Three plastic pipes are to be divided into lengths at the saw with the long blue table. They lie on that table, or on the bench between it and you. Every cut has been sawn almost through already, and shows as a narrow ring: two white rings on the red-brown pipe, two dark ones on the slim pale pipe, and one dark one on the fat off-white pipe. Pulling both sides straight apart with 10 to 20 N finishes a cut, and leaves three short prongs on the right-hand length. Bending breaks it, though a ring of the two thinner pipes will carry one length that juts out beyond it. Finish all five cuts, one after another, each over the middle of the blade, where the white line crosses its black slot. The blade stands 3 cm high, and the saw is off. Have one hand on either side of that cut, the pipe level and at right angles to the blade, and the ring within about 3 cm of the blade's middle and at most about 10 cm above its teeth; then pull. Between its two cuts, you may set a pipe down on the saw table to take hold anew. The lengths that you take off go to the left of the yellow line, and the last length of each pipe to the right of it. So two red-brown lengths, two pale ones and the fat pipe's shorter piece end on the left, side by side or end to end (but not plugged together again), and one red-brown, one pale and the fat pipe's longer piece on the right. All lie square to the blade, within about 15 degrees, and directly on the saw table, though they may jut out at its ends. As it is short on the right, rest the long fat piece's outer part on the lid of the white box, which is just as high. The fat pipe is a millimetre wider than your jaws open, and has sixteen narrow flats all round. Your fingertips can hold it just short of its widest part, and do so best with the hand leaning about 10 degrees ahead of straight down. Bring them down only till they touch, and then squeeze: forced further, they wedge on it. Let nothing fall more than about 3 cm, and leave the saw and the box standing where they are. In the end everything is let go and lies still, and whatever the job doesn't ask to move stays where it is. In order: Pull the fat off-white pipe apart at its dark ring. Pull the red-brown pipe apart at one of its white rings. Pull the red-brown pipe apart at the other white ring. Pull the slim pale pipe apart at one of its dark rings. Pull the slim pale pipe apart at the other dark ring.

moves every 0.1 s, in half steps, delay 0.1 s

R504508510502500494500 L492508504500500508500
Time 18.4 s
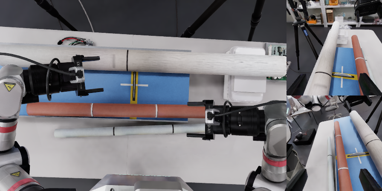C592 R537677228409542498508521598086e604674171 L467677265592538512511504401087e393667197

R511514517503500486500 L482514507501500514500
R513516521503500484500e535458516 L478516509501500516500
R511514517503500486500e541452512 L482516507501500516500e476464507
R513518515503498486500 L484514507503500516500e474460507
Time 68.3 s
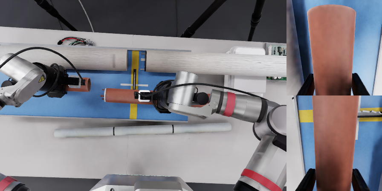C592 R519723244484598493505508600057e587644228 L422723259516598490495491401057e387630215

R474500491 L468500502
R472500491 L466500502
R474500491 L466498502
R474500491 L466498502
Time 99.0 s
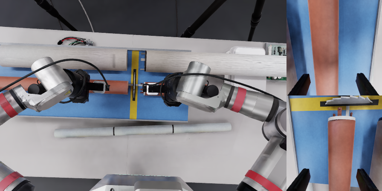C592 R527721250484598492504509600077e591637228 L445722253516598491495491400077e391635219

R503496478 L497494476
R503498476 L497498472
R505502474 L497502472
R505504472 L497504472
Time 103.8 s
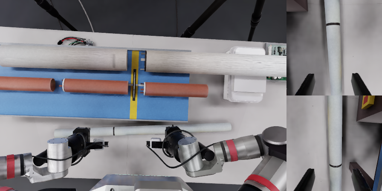C592 R531746201482598509499490600060e601662206 L441745201518598508499509400060e379644191

R500522500508500500500 L498524500510498499500e500526462
R502524498506500500500e503520474 L498526496508496500500
R502520498506498502500e505518474 L498522498506496500500
R500518502506498502500 L500520498506498500500
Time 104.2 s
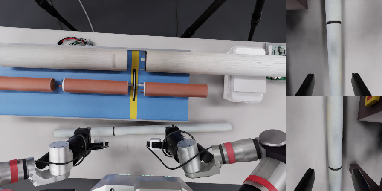C592 R531750201481597515499485599060e601665203 L441750201518597515501515401060e380648185

R500516500506498500500 L500518500
R500514498 L500516500504498500500e504520452
R502514498504500500500 L498516500506498500500e505522434
R500512500e503510480 L496516496
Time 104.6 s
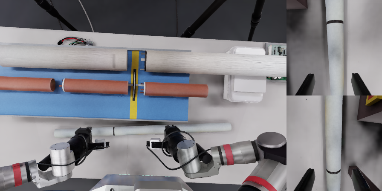C592 R531753203481596519498480598060e601667200 L441753201519596519501519402060e380652179

R500512496502500502500 L496512498504498500500
R500508500 L500508502e508514454
R502508500 L498510496
R502508500 L498510502
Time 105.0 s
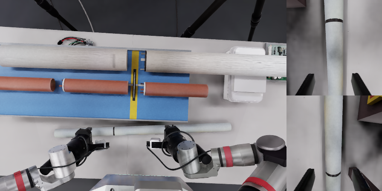C592 R531755202480596520498479598060e601669198 L441755201519596521502521402060e382655170

R500508500 L498510500
R498506500 L500508500e510512467
R500506498 L500508502e512514461
R500506498 L498508498
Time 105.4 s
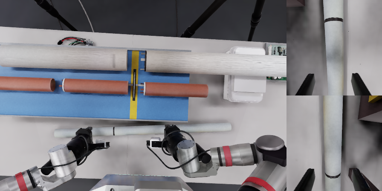C592 R531756203480596520498479598060e600669198 L441756201519596521502521402060e383656167

R500506500 L498506500
R500506500 L498506500
R500506498e501506486 L498508500e511510471
R500506498e501508484 L500508500e514512465
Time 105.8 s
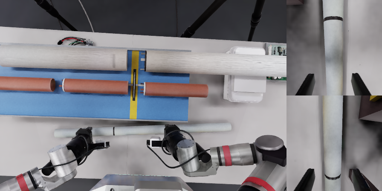C592 R531758203481596520497479598060e600669197 L441757201519596521501521402060e384658164

R500506500 L500506498
R500506502 L498506500
R498506500 L498508500
R498506498 L498508500e513510475
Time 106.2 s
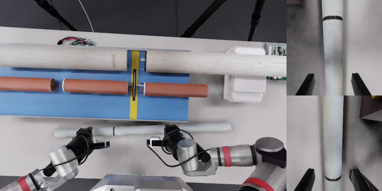C592 R531759203481596520498479598060e600670196 L441759200519596521502521402060e386659160

L500506502e514510469
hold
hold
hold
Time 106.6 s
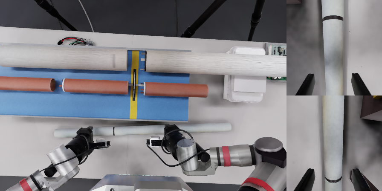C592 R531759203481596520498479598060e600671196 L441759201519596521502521402060e387661157

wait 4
R498508502 L498508502
R496516502 L498516502
R496518502 L500520506
R496514500 L502514504e517516483
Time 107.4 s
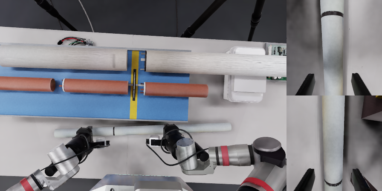C592 R530762203480596520498479598060e599672196 L440762201518596521502521402060e389662157

R496514500 L502510504e519514477
R496514502 L502512500
R498512502 L500512502
R498512502e497510486 L502510504
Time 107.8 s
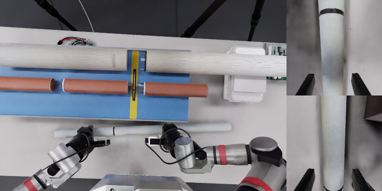C592 R529764204480596520498479598060e598673195 L440765201518596521503521402060e391664154

R498512500e497510484 L502508504
R498510500 L504506504e515510483
R498508502 L504506504e517512481
R498506504 L500506500
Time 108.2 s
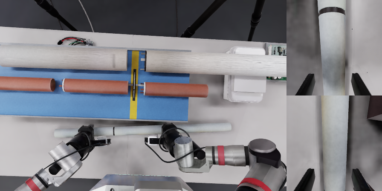C592 R529767204480596520498480598060e597675194 L441766202519596521502521402060e393666153

R498506502 L498506500
R498504502 L500504500
R498504502 L502504502
R498504502 L504504504e515510485
